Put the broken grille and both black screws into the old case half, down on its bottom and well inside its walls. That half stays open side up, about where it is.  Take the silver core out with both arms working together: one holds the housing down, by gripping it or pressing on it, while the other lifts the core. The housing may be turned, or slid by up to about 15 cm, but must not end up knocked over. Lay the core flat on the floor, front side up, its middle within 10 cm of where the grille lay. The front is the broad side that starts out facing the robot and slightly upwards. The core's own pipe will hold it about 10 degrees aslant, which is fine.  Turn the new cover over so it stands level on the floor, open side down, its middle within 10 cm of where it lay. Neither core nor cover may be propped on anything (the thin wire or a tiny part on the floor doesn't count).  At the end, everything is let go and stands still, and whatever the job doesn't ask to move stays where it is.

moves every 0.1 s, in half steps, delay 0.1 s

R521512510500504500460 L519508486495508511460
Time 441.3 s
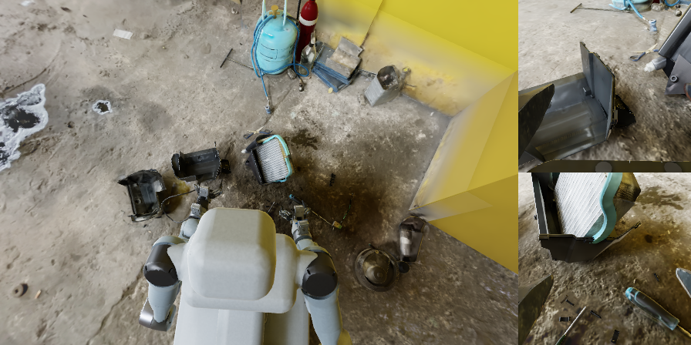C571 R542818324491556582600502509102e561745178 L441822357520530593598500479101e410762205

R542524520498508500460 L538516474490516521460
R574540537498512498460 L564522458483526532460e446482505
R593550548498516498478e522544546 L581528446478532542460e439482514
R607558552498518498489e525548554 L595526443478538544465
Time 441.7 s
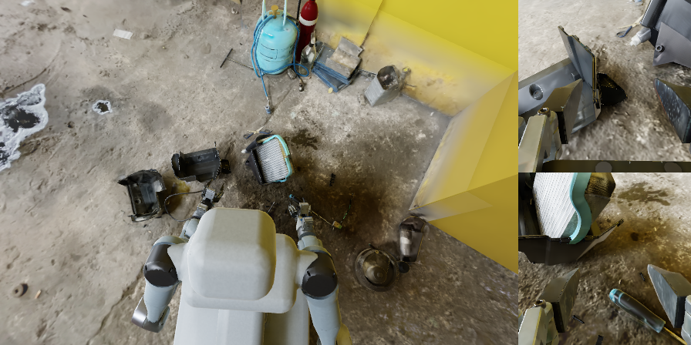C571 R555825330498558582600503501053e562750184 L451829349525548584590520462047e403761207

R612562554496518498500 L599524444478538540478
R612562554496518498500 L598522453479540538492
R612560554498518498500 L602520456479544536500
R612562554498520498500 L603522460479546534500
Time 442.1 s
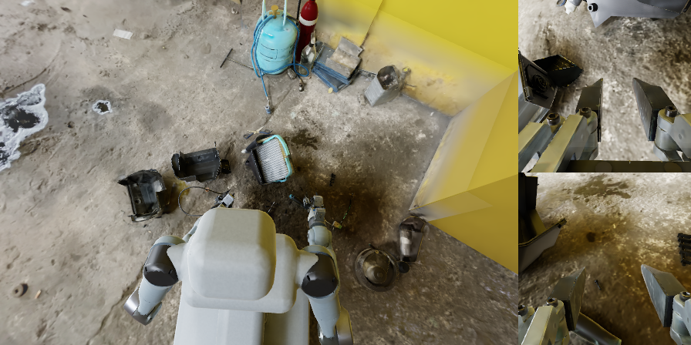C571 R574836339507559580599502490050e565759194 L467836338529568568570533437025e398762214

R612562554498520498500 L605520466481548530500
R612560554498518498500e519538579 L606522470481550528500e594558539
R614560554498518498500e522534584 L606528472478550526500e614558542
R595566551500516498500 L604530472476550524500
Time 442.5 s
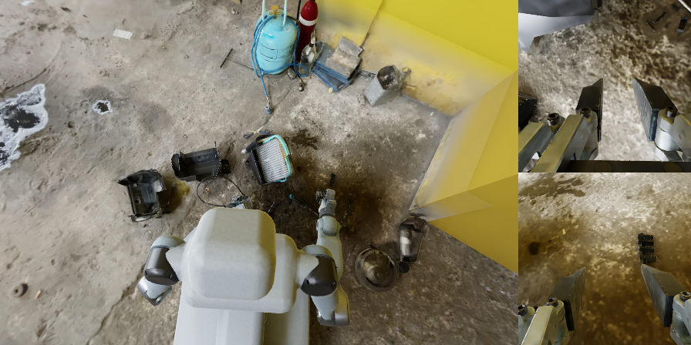C571 R598849351519560577597500476050e567768211 L490842329531586541529533410025e406772232

R573574547500512498500 L603528480478552524500
R539566534498506500500 L601528485480554524500e567530636
R516550523 L605528486478554524500e585518637
R503526512 L593532509478556518500
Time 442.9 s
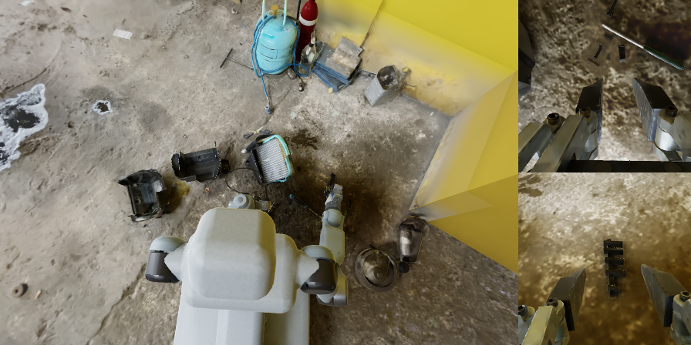C571 R609860358524560576595500470050e569772223 L508848324527595517492520402025e419778252

R498512504 L584534538477558514500
R496502502 L557550551481544512500
R496500500 L549560548485534507500e568460624
R496500500 L522562522490520505500e532466587
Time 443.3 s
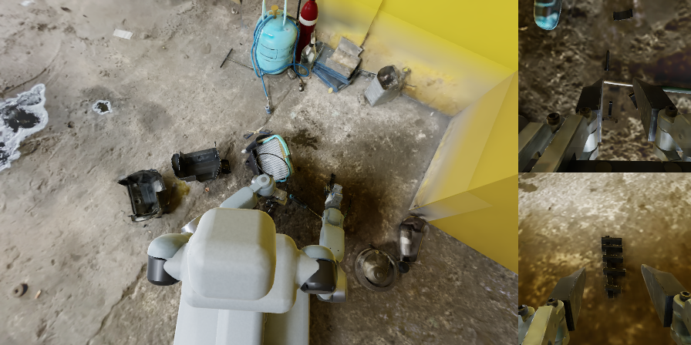C571 R609862359524560576595500470050e569773226 L527857329523597490454502411025e437775279

R496500502 L500554516499508506500
L498532498
L500510498e499494514
L504498504e497494512
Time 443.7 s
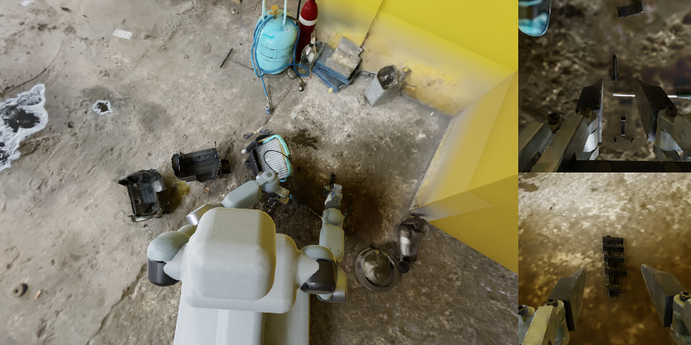C571 R609862359524560576595500470050e569773226 L527864330520597489451500413025e440772288

L499500506
hold
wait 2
R501514506 L502514500500490500500
R503528510 L504526498500478500500
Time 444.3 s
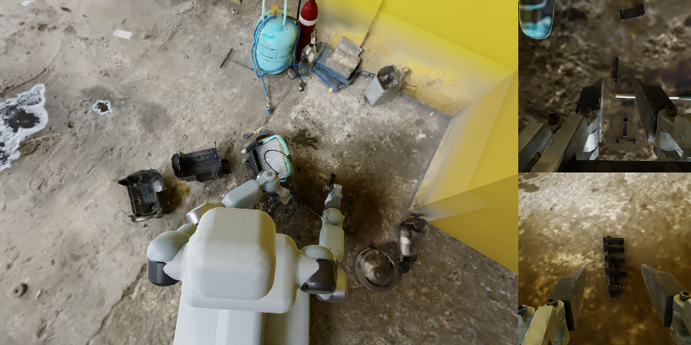C571 R609863360524560576595500470050e569773227 L528864332520598490453501412025e440771289

R503534512 L507532489498476500500
R505532512498502500500 L509532489498480500500e500498504
R505526514 L507528493500490502500
R507522515 L504524498
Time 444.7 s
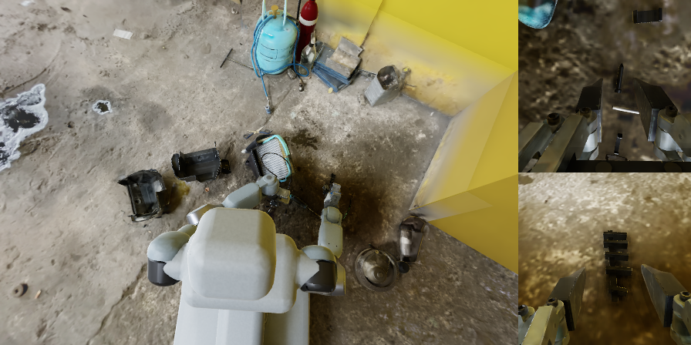C571 R609869363524560576595500470050e568774233 L529871330521597492466500406025e441772289

R507520513 L502518500500500500492
R505520512 L500514500500500500492
R503514506500500500460 L502506500500500500478
R502506502500500500460 L500504500500500502482
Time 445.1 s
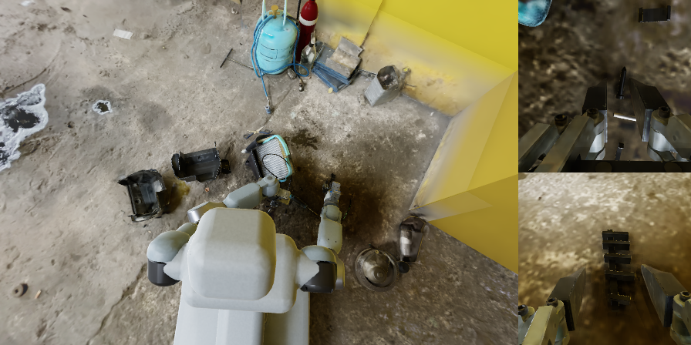C571 R610872365524560576595500470045e568775237 L529873330521597493466500406014e441771291

R502502498500502500461 L500504498500500502492
R500500500500502500477
R502500498500500500477
R502500498500500500477
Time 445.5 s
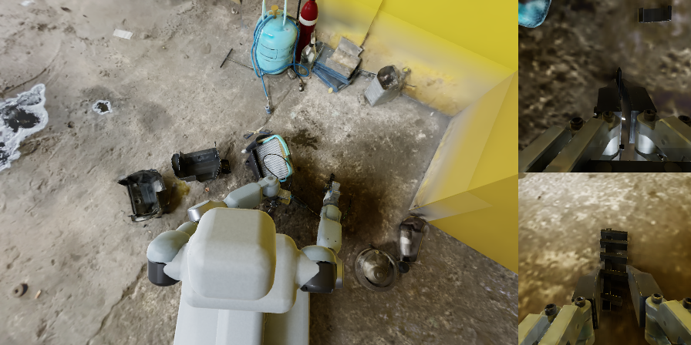C571 R610872365524560576595500469024e568775237 L529873330521598493466500406005e440770292

R502478498 L498476500
R504454498 L496450500
R504444502 L502440504
R504450502 L506444503
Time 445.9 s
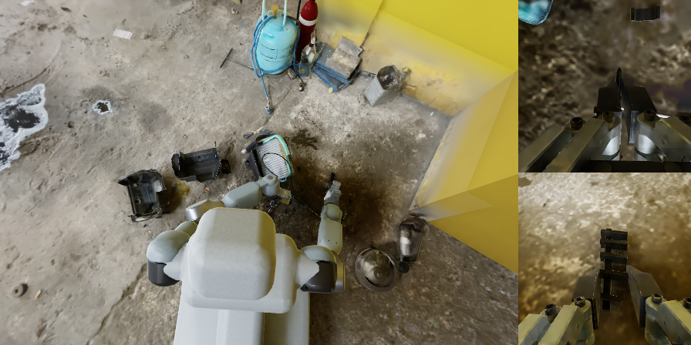C571 R610866365524561576595500469024e569774234 L528866330520598492467499406005e438770293

R502472500e513492485 L504470502
R504490498e511494493 L502490502
hold
hold
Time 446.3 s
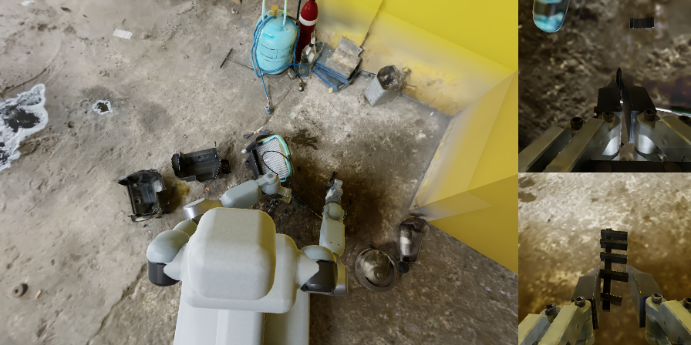C571 R610862365524560576595500469024e570773231 L529862330521598493467500406005e436769294

hold
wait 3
R493474491500498500490 L496472500
R486450481498496500490 L492442501
R450444457498482498490 L482402506502504498497
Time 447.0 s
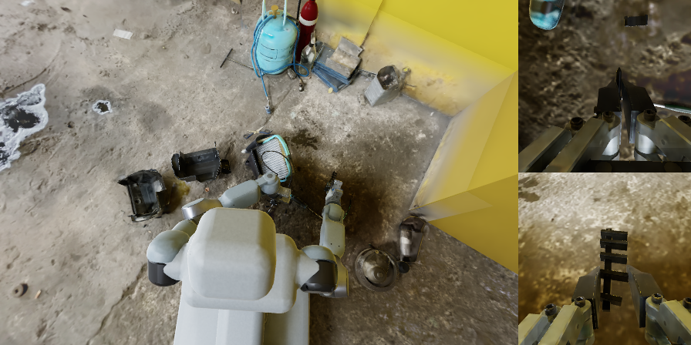C571 R609860364524561576595500470024e571772228 L528859330520598492467499406005e434768295

R416446438498470496490 L468376505502508498497
R388462416496462496490 L455368508504512498497
R378464415496460496490 L450368507504512498497
R376468415496458498490 L432392502504512500497
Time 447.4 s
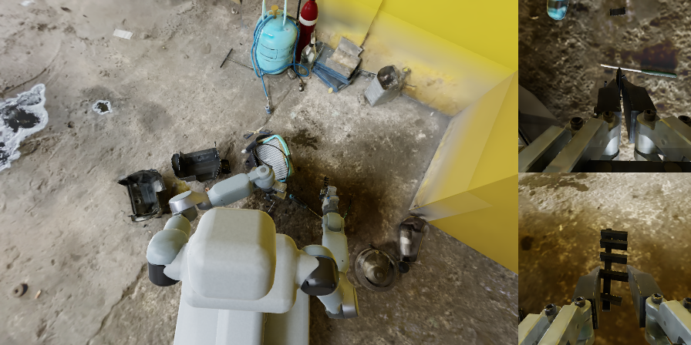C571 R593850351509562578600497491024e576764211 L518836330519598491462499408005e421763301

R374466417496458498490 L422412501504512498497
R372468424498458496490 L396446502502512498497
R365466432500458498490 L380468503504512500497
R362466443500458500490 L367486498502510500497e377442477
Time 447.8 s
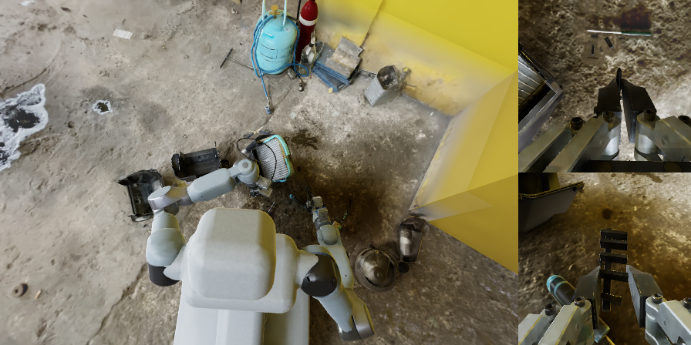C571 R567843335487564576598495520024e582753198 L499822330518598491454500411005e402755303

R361464451502458500490 L365492497500510500497e377432471
R358462461504458500490 L357496501502512502497
R354464465506458499490 L363496497502512500497
R353464478508460501490 L363498497500510500497
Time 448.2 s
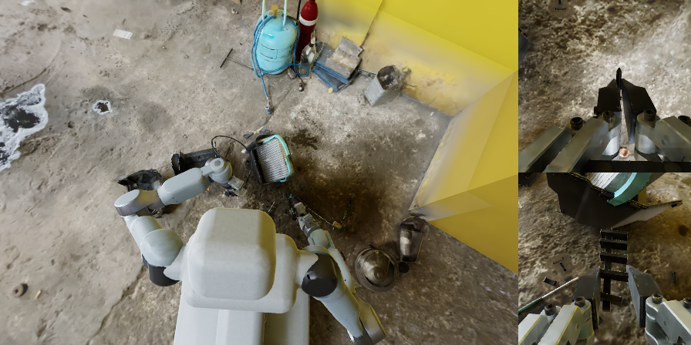C571 R536835325464562569585492552024e588748197 L466820330517598490446500416005e376740294

R352462488508460501490 L361498499500510500497e411412448
R354460502510460501490 L361498499502510500497e419406447
R354460510512460503490 L355500500502510502497
R357460519514460505490 L361500495500510502497
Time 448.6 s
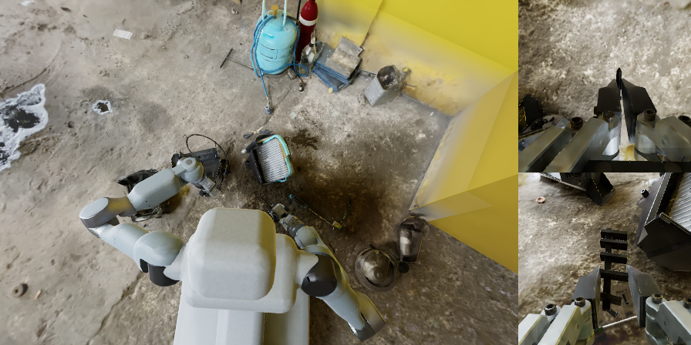C571 R506829323444558560567489573024e589753205 L438820329516598489438501421005e360724282

R356462528514462505490 L357500499500508502497
R359464537516462504490 L357500501500508502497
R357464542516462504490 L355502500500508502497
R366466545518464504490 L357502499500508500497
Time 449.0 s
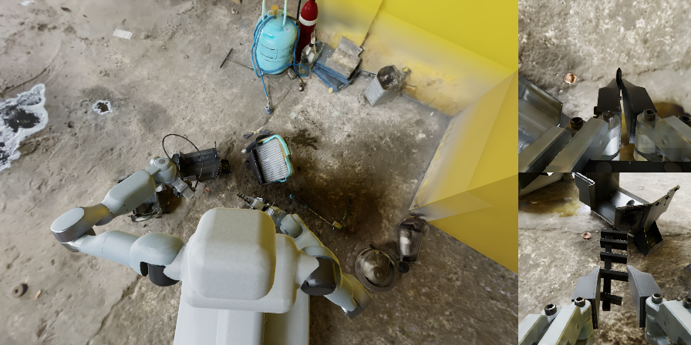C571 R477821329427550547545482588024e584764221 L408820329514598488432501427005e351710271

R370468544516466504490 L355500500500508502497
R405480533512474503490 L353500500500506502497
R436484524508482501490 L353502498500506502497
R471498511504492500490e478512522 L357516497498508502497
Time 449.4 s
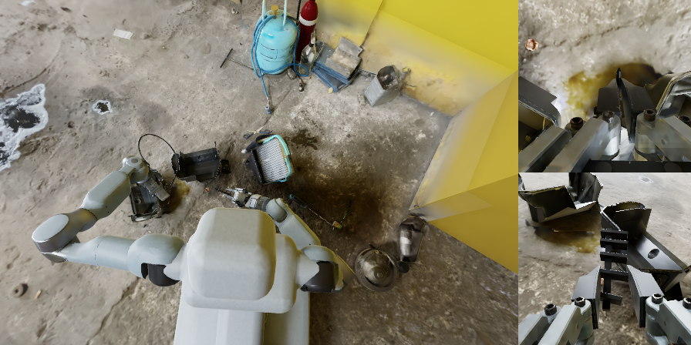C571 R456816335418544537528475593024e576772236 L380820329513598488427501432005e349701264

R491498507e486506503 L363526497498508502497
L383558497500508502497
L409580496502504504497
L449562493498502498497
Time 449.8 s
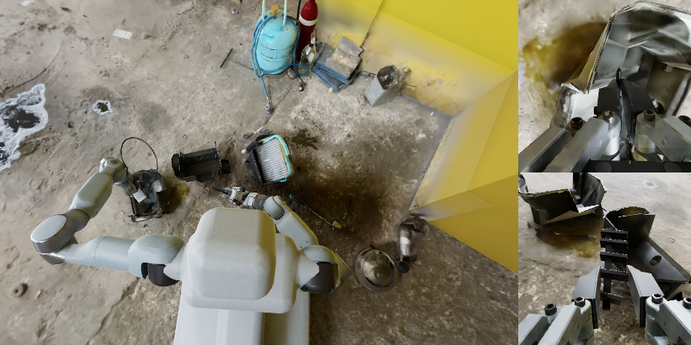C571 R455816336418543537527474593024e574773238 L358828329511599488423501437005e349701265

L455572496496506498497e515488579
L446600505498510498497e534498625
L446628503496510500497e547530636
L434638500497506506497e556558627
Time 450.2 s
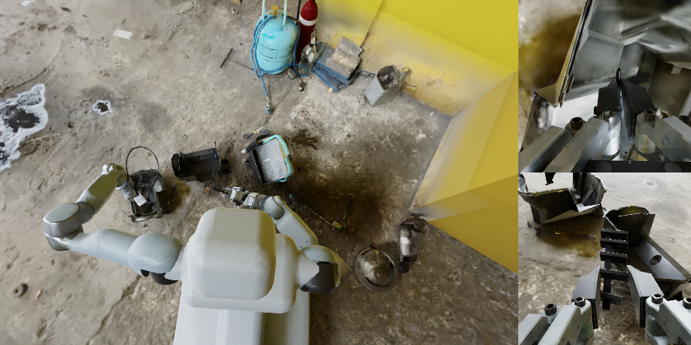C571 R455816336418543537527474593024e574773238 L354848328515598487421504439005e353706278

L443612497497504510497e552568587
L467590493499500506497
L485568493
L489552495
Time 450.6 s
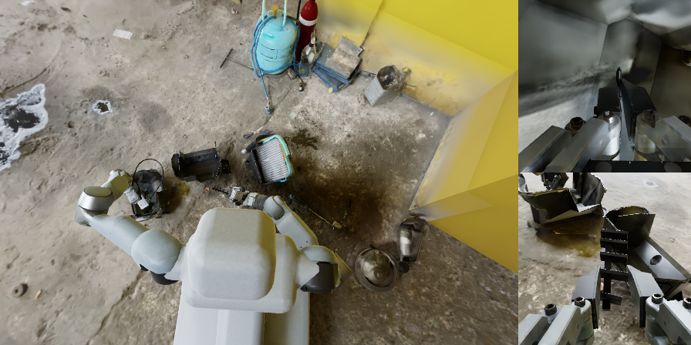C571 R455816336418543537527474593024e574773238 L348865328511598486420501440005e361716293

L494526499500500502517
L498510500498500500517
L500502502500500500513
hold
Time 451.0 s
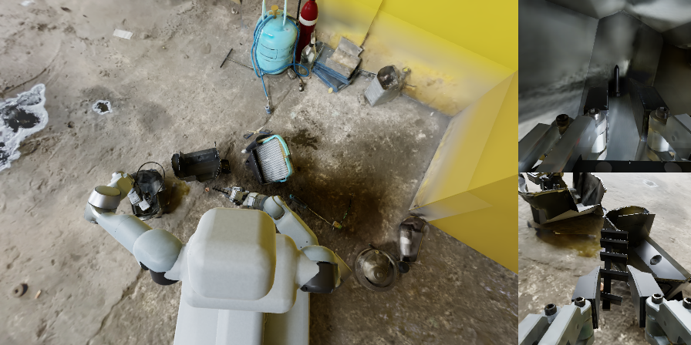C571 R455816336418543537527474593024e574773238 L346870328510598486420500441020e364721295

L504500500
hold
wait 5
L500470500
L500440500
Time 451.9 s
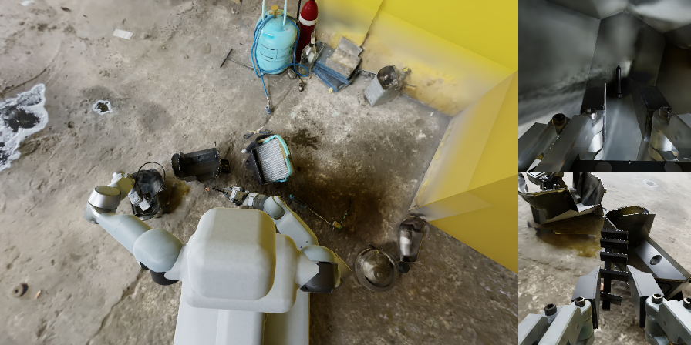C571 R455816336418543537527474593024e574773238 L347870327510598486420500441020e363719294

L507398505502496498530
L517372506502496496530
L527356514505492493520
L538354517509488493505
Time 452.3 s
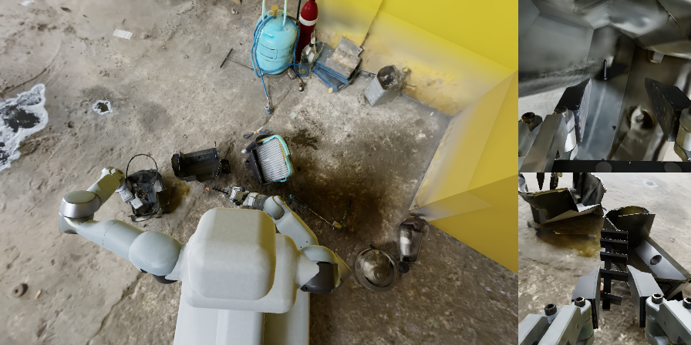C571 R455816336418543537527474593024e574773238 L345848326510598485422499438047e354704283

L540354516509486491500
L542356514509486491500
L552370515509486489500
L560382518509486489500
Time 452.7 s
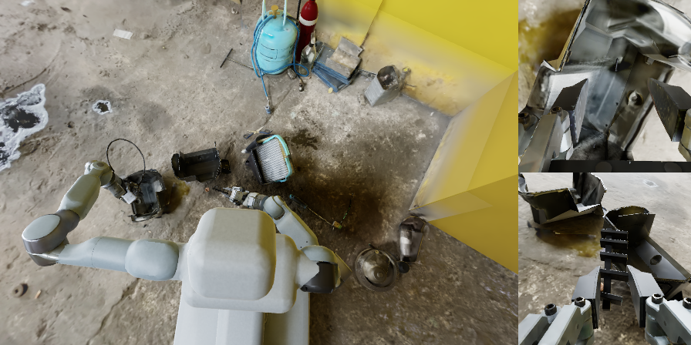C571 R455816336418543537527474593024e574773238 L351819327514599491430504428050e348693261

L574402521509486491500
L588422522509484493500
L612448516507486493500
L626464514507486491500
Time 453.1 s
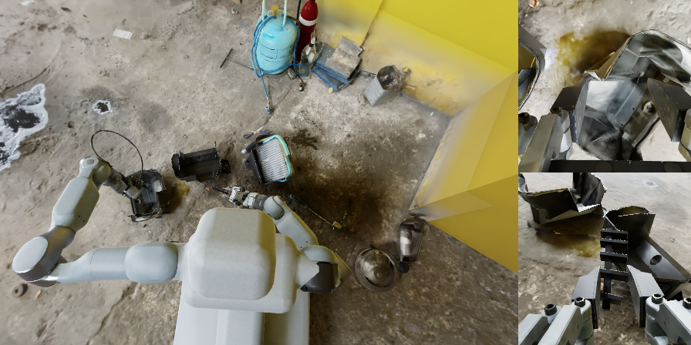C571 R455816336418543537527474593024e574773238 L369800330521598500442512419050e347695248

L642482511505486491500
L648492510505486491500
L656498510505488491500
L653502506503488492500
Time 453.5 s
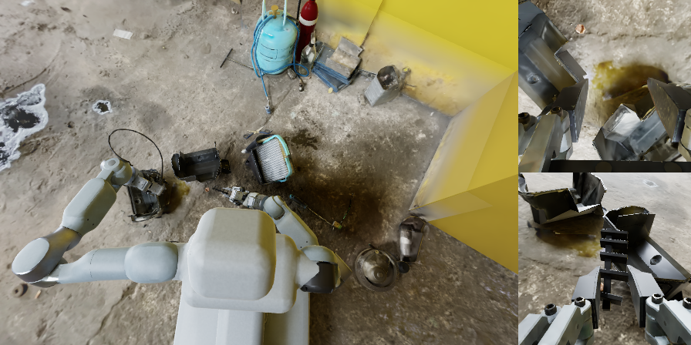C571 R455816336418543537527474593024e574773238 L397798333526596507455519413050e348694250

L655502504503488492500
L651502502503486492500
L647512500503486492500
L639522501503488494500
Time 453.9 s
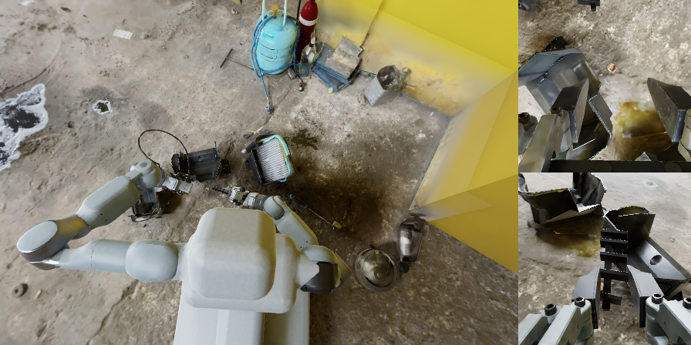C571 R455816336418543537527474593024e574773238 L424798336530594514466524409050e348693262

L600542497501492494500
L566558496500496496500e518534565
L534564499e516540547
L529558505
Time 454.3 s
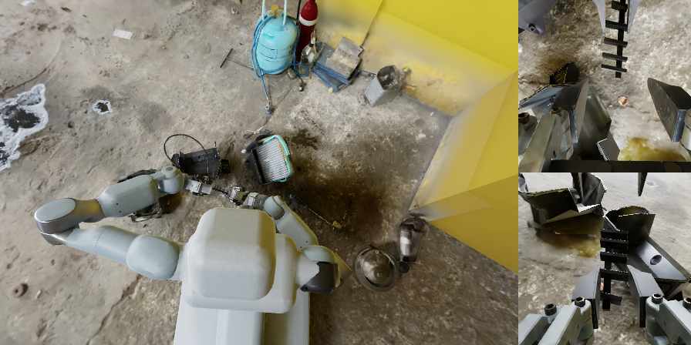C571 R455816336418543537527474593024e574773238 L444808336533593516472526407050e352696279

L517552508
L515548507
L506528503498498500460
L500510500500498500460
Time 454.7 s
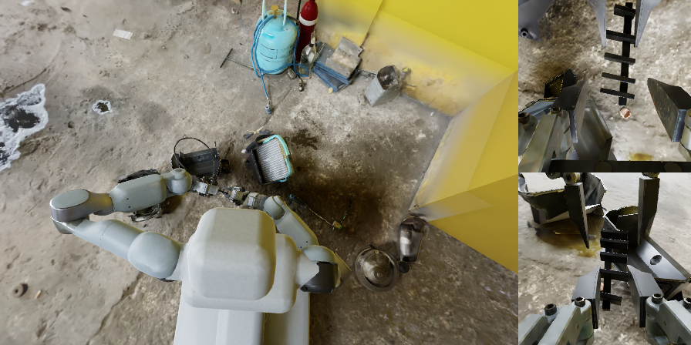C571 R455816336418543537527474593024e574773238 L447816338533593517473526407044e354700286

L498502502500500500462
L500502498500500500476
L498502500500500500476
L498502500500500500476
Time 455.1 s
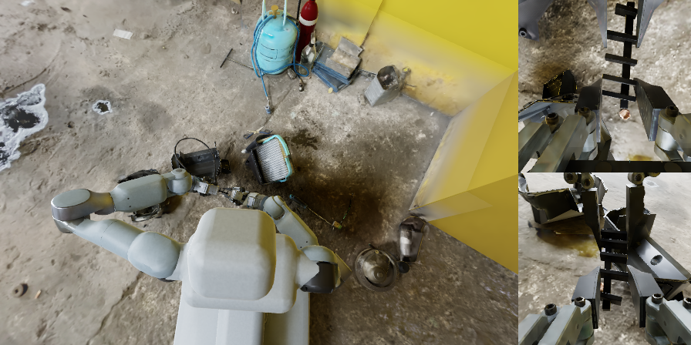C571 R455816335418544536527474593024e574773238 L447816338533593517473526407026e355700286

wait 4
R500498502500500500527
R500500500500500500527
R500500500500500500522
R500498500500500500507
hold
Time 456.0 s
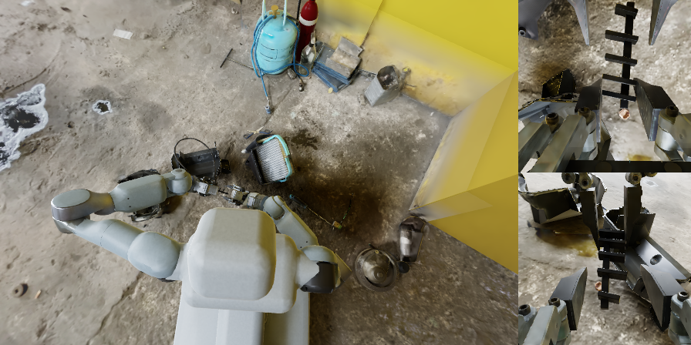C571 R455816336418544537527474593049e575772238 L447816338533593517473526407026e354700285

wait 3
R521492490 L476494504500498500490
R544484482498500498500 L450488507498496500490
R580490470491506495475 L414492504494478501490
R601496464487514495475 L393496498490464501490
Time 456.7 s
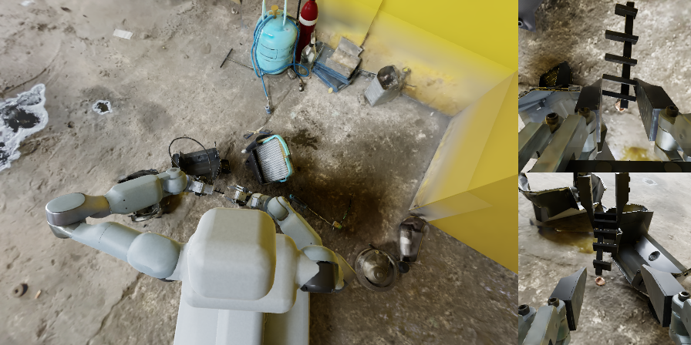C571 R464814333419546537529476593042e580769234 L437815338532593516479524405026e352698278

R617522465479520490482 L384508485486450501490
R622542469473526486495 L387514478484440501490
R622548476473528486500 L387518472482438500490
R623552478473530486500 L387518472482438500490
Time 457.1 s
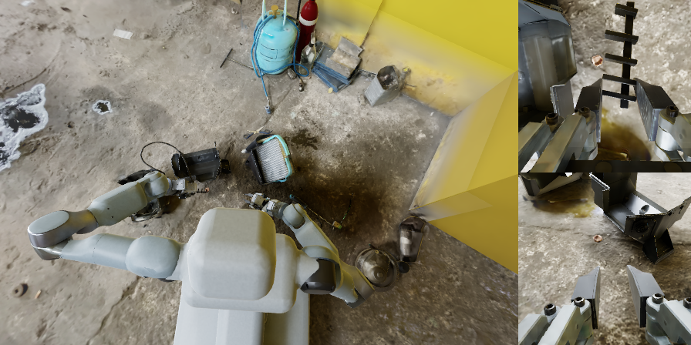C571 R485819327428557541541488590025e589761224 L417817334526595517513514402026e348695265

R626554490475532486500 L382516479484436501490
R626556496475532488500 L382514483484438501490
R627558508477534486500 L378510489486438501490
R630560514477534486500 L377508495488436503490
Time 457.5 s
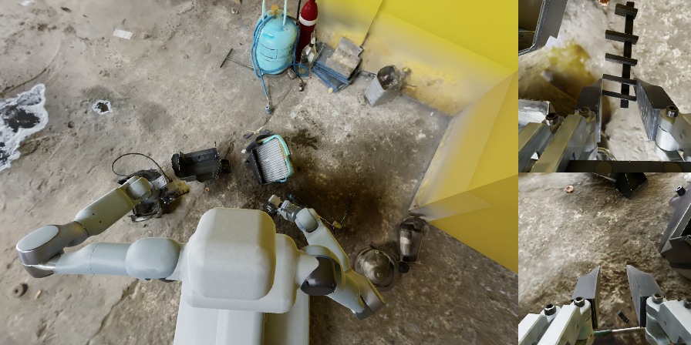C571 R511830326444570543561500580025e593755216 L394820330519597515556502417026e347692254

R625556522479536488500 L376504502490436505490
R626558532481538486500 L376500506490436503490e501484490
R618556541481538488500 L374500508490436503490e500484498
R617554553485538487500 L370500506490436505490
